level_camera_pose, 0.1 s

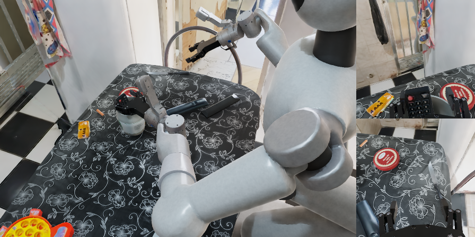R 47 748 1013, -80 58 12, 18 4 98, 71. L -193 766 780, -72 13 69, 69 0 72, 66. Camera 916, -1 75 67, 100 1 0
R512687503420558512518504598071 L452692445428513569569500572066

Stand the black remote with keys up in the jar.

L452692445429513569569500572066
